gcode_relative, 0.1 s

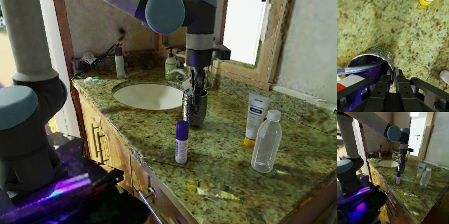R 432 -227 113, 1 -1 -100, -73 -68 0, 5. Camera -83 -593 374, 65 61 -44, 69 -73 1

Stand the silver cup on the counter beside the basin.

G91 G1 X0.1 Y-0.4 Z-1.2 A0.0 B0.0 C0.0 S31.9
